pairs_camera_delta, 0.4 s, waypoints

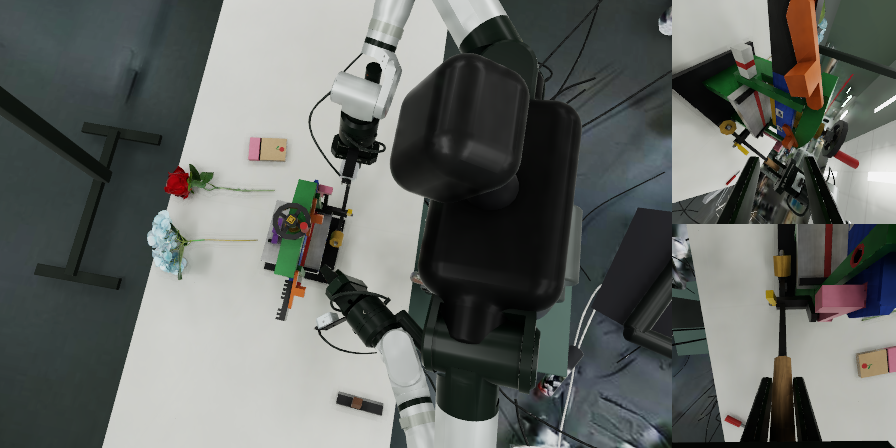R 45 -161 1135, -5 45 89, -97 -22 5, 20. L -5 114 1029, -56 -61 56, -51 -27 -82, 45. Camera 1250, 0 -22 -97

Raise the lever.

R: position x=-3 y=+7 z=-11 rotation rx=+4.1 ry=+0.6 rz=-0.6 grip=-20 | L: position x=+0 y=+0 z=+0 grip=+1
